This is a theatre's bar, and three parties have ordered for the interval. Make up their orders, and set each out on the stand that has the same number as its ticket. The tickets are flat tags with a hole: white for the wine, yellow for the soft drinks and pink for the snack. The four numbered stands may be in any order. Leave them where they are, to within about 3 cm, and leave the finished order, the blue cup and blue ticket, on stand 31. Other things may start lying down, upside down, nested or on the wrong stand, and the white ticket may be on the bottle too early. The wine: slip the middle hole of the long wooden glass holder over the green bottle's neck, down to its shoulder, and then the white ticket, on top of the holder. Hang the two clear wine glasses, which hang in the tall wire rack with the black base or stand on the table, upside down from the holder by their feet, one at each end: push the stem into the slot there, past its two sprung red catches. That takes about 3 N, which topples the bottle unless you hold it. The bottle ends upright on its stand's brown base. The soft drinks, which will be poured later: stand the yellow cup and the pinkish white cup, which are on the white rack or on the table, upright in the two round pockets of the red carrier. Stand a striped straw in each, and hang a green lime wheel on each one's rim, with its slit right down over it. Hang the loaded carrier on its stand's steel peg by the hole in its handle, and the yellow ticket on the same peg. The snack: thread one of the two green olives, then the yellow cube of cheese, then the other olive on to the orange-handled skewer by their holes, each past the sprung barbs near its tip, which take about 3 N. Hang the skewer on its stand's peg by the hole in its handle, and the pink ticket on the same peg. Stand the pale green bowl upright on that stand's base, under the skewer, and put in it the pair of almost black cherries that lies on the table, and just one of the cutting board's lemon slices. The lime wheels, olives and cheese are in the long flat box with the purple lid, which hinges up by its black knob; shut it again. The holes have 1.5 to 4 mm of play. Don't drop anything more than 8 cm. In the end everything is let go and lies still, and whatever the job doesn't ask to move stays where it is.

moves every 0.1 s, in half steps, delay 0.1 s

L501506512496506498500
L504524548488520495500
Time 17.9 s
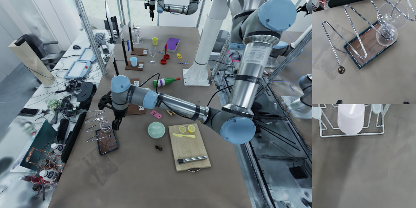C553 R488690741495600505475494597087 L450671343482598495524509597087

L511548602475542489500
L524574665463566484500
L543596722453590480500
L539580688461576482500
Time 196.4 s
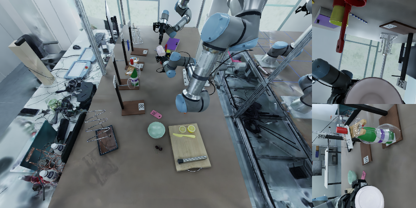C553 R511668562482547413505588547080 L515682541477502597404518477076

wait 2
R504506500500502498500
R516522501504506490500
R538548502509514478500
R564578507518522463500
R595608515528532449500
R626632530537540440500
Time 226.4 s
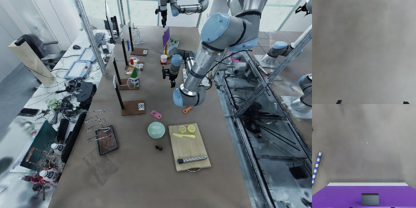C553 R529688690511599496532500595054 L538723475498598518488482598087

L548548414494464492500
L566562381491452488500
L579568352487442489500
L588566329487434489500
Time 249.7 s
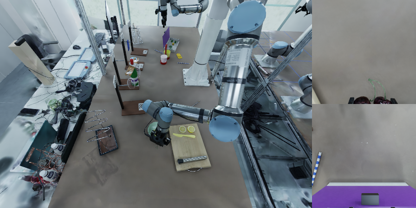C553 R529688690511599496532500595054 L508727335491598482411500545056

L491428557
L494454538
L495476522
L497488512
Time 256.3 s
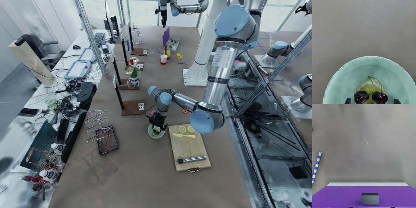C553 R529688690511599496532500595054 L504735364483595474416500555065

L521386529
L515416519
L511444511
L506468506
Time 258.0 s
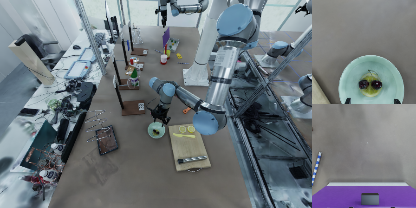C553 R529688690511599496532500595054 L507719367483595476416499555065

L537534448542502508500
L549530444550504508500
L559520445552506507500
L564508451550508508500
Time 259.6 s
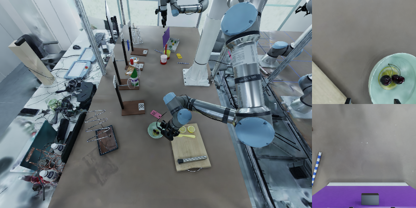C553 R529688690511599496532500595054 L520724355477596516420472553065

L490522496500500500465
L486532495498500500465
L482540495
L484536495498500500477
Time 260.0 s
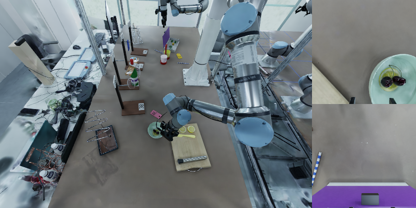C553 R529688690511599496532500595054 L520725355477596516420472553045

L486538499500500500492
L486540501
L486544503
L486546503
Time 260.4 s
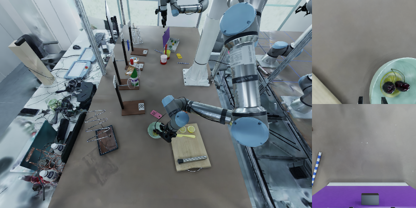C553 R529688690511599496532500595054 L518730354477596515420472553029

L488538503
L490526502500500500470
L494516502500500500470
L496510502500500500470
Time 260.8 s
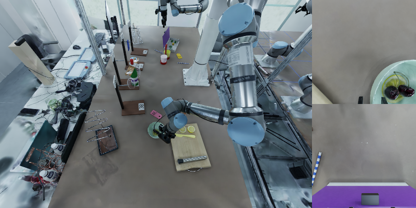C553 R529688690511599496532500595054 L517734355477596516420472553029

L498506502
L498504502500500500482
hold
hold
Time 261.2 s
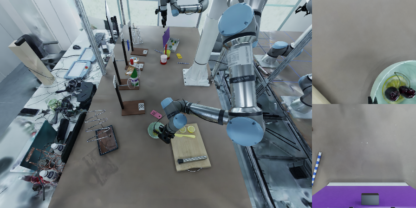C553 R529688690511599496532500595054 L517735355477596515420472553003

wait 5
L498482500
L498462500
L498430500
L500402500
L500398500
L502400500
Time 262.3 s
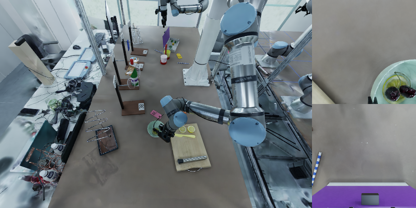C553 R529688690511599496532500595054 L516729355477596516420472553003

L502426500
L500450502
L500472502
L500484500
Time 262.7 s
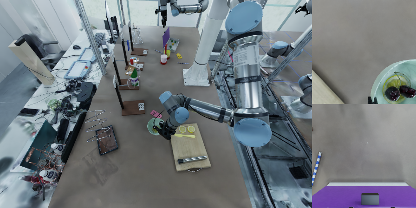C553 R529688690511599496532500595054 L516719355477596515420472553003

L500492500
L500494500
hold
hold
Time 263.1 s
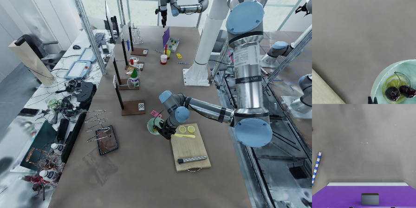C553 R529688690511599496532500595054 L516718355477596515420472553003

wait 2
L490506506
L465516526
L429532554
L386548590
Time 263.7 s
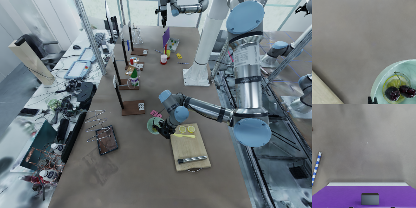C553 R529688690511599496532500595054 L515718356477596516420472553003

L348556630
L320558671
L355544643
L348536670
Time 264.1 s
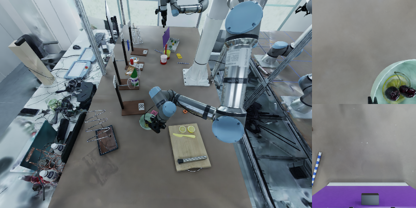C553 R529688690511599496532500595054 L498724370477596516420472553003

L349526690
L346518712
L380510672
L392502669
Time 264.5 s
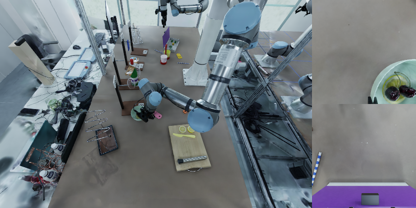C553 R529688690511599496532500595054 L480728391477596516420472553003

L411496651
L432494625
L454494588
L473498555
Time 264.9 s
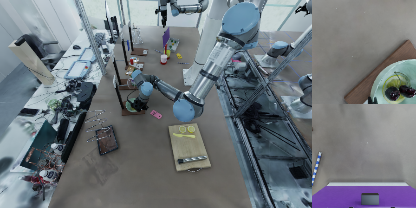C553 R529688690511599496532500595054 L468727410477596516420472553003

L487500529
L495502514
L498502506
L500504502
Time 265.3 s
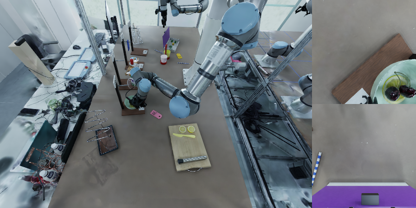C553 R529688690511599496532500595054 L466727415477596516420472553003

hold
hold
hold
hold
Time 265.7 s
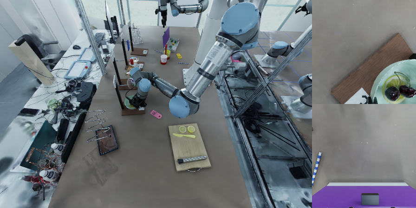C553 R529688690511599496532500595054 L466727415477596515420472553003

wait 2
L496510500498498500497
L490522500496496500497
L492522500
L488528503
L486530503496494500497
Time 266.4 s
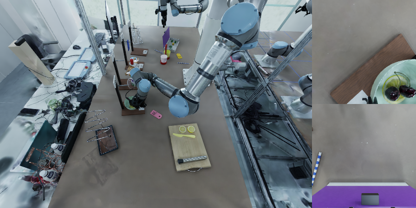C553 R529688690511599496532500595054 L465729415477596514419473552003

L488526503
L490518502498496500523
L494512502498498500523
L496506502500500500523
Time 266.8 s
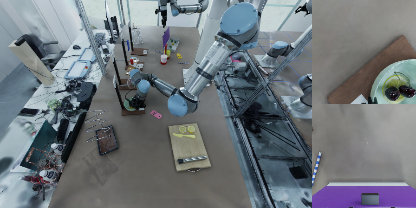C553 R529688690511599496532500595054 L464732415477596512418474551003

L498502502500500500523
L500500502500500500512
hold
hold
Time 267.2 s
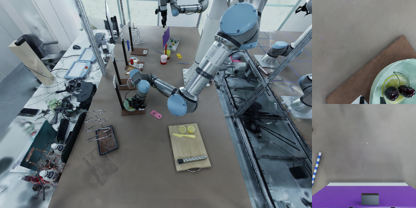C553 R529688690511599496532500595054 L464733415477596512418474551025

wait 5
L506476496
L512452493
L517430489
L519414483
L515430485
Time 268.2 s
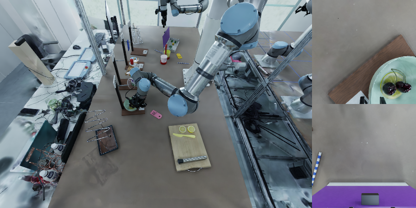C553 R529688690511599496532500595054 L465728415477596512418474551025

L511452489
L506472492
L504486494
L502494494
